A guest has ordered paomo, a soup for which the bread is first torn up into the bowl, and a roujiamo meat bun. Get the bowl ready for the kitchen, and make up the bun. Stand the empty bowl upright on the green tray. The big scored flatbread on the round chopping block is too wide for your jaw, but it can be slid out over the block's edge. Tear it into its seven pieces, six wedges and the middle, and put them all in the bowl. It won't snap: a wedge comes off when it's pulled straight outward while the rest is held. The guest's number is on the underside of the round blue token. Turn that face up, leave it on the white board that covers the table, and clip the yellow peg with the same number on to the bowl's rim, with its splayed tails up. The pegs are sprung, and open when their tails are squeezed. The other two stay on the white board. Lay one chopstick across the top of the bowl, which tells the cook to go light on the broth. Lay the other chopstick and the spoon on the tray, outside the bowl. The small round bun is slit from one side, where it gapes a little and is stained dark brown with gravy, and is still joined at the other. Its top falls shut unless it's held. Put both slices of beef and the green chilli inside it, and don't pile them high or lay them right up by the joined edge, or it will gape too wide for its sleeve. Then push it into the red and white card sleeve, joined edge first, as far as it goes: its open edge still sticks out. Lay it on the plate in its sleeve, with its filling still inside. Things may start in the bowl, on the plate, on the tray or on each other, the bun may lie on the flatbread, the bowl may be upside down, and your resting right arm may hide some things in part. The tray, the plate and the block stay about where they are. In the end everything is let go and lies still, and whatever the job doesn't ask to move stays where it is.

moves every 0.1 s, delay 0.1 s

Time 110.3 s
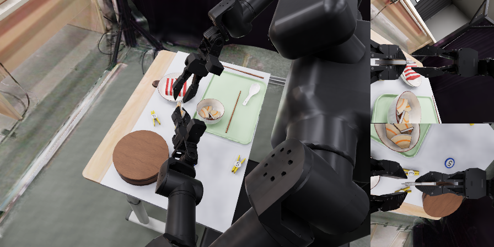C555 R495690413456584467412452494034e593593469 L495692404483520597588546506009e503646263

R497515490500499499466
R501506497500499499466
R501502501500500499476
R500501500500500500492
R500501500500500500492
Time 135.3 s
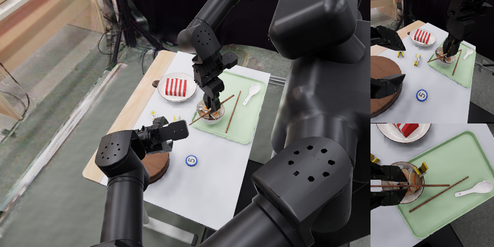C555 R529707417511599509563500422018e552597458 L486685373518575563523560423059e484614253

hold
R500487500
R500474500
R498458502
R497448504
R490449519500500501538e508460506
R485454532501500501538e512463506
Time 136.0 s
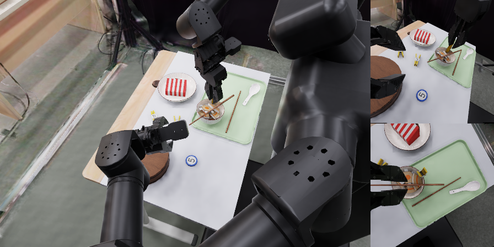C555 R529690417512599508563499422023e553588460 L486685373518575563523560423059e484614253

R485464534502500502540
R487473526501501502530
R492486513500501501519e505490501
R495495504500501501510e501492499
hold
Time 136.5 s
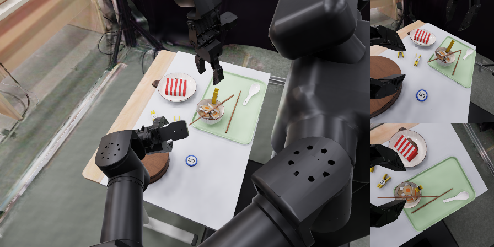C555 R524676429511599509563500422073e558578462 L486685373518575563523560423059e484614253

hold
hold
hold
hold
hold
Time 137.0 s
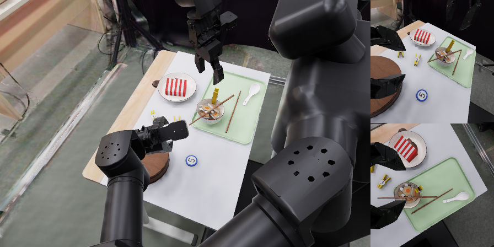C555 R524676429511599509563500422075e558577462 L486685373518575563523560423059e484614253

hold
hold
hold
hold
hold
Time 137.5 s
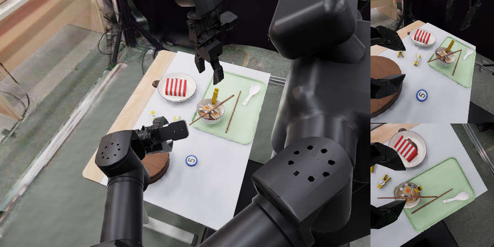C555 R524676429511599509563500422075e558577462 L486685373518575563523560423059e484614253

hold
hold
hold
hold
hold
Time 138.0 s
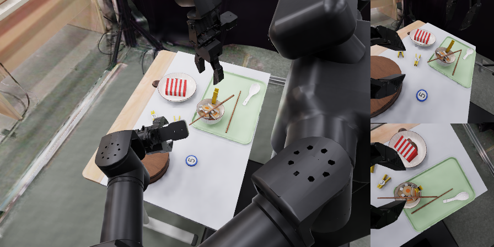C555 R524676429511599509563500422075e558577462 L486685373518575563523560423059e484614253

done
